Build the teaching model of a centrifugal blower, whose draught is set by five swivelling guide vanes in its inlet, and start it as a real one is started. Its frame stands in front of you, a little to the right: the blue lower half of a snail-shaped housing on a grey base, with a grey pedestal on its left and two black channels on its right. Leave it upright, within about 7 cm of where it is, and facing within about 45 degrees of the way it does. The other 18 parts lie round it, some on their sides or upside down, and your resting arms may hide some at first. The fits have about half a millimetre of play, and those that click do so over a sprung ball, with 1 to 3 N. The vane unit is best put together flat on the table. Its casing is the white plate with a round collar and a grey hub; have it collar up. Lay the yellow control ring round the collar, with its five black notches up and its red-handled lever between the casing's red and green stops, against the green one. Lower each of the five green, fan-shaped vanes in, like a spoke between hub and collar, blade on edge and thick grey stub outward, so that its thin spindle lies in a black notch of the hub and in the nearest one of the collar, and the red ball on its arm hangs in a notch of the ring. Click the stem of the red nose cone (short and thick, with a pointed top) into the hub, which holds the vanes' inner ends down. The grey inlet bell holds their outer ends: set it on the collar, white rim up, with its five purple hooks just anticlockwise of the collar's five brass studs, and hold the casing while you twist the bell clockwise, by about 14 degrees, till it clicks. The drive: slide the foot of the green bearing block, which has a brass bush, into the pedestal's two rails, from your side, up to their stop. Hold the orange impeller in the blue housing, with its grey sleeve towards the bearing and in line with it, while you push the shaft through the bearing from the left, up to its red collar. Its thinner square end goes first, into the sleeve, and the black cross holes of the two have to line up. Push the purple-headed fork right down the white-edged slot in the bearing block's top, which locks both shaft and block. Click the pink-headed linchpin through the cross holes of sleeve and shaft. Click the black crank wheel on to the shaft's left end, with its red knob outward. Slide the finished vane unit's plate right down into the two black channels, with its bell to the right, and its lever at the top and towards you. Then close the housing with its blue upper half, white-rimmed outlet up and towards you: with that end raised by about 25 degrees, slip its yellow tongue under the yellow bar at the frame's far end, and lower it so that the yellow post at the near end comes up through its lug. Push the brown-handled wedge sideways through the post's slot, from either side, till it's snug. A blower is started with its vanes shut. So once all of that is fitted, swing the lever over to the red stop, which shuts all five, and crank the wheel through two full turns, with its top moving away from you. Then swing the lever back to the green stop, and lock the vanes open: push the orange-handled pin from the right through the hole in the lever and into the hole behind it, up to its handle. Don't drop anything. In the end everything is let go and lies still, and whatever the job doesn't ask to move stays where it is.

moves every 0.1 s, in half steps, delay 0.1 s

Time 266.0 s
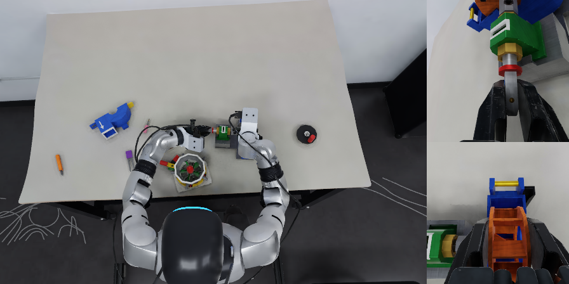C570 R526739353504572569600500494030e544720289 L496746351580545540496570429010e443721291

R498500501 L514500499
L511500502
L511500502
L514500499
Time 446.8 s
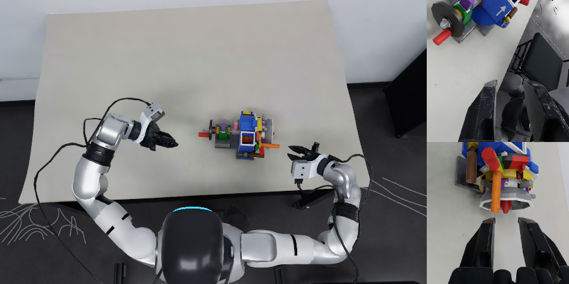C570 R557724326441557557504431573021e572698257 L472708325578563496542443430023e425682289

R509498506
R506502501
R504504499
hold
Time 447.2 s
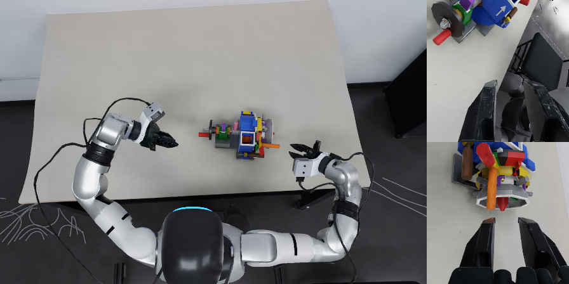C570 R557724326441557557504431572021e572698258 L472708325578563496542443430023e425682289

hold
hold
hold
hold
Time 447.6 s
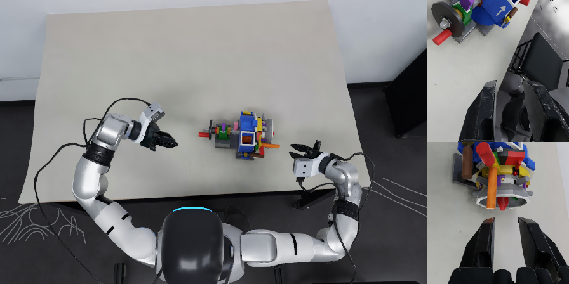C570 R558724326441557557504431573021e572698258 L472708325578563496542443430023e425682289

hold
hold
hold
hold
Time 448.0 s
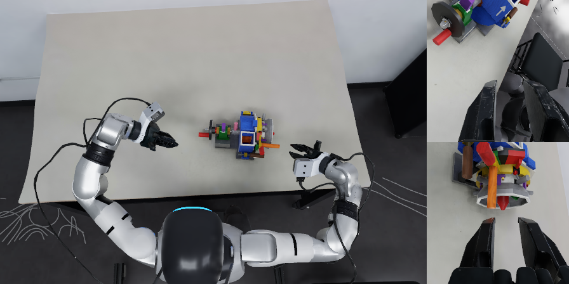C570 R558724326442557557504431573021e572698258 L472708325578563496542443430023e425682289

hold
hold
hold
hold
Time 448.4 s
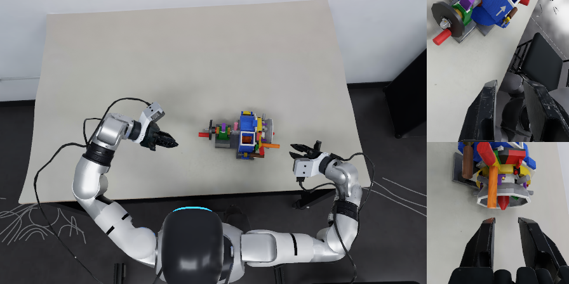C570 R558724326442557557504431573021e572698258 L472708325578563496542443430023e425682289

hold
hold
hold
hold
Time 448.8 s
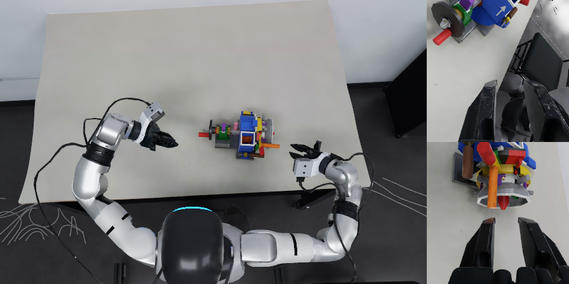C570 R558724326442557557504431573021e572698258 L472708325578563496542443430023e425682289

done
